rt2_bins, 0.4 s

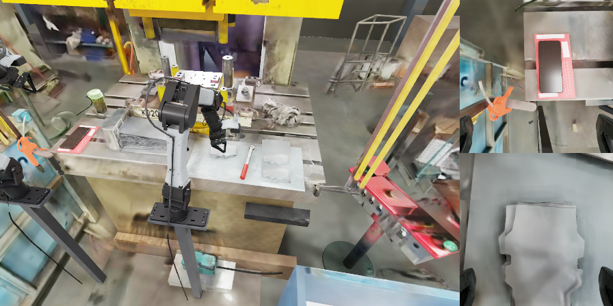R 358 -412 60, 7 -32 -95, -99 -17 -1, 98. L 274 354 300, 43 -1 -90, -1 -100 1, 98. Camera -450 -548 770, 72 9 -69, 14 -99 1

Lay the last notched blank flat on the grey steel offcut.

0 128 128 128 128 129 129 0 128 128 128 128 128 128 0
